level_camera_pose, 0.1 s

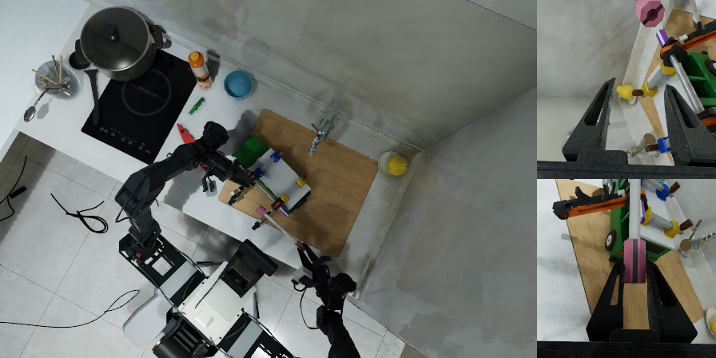R 118 1264 -21, -44 33 83, 65 -52 55, 18. L -55 1200 179, 81 28 -51, -37 92 -8, 41. Camera 1458, 1 99 16, 100 -1 0
R530816245456533583565448555018 L486800295581528449463592492041

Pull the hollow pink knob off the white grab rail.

R529816245456533583565448555000 L488800289577527443464593496041
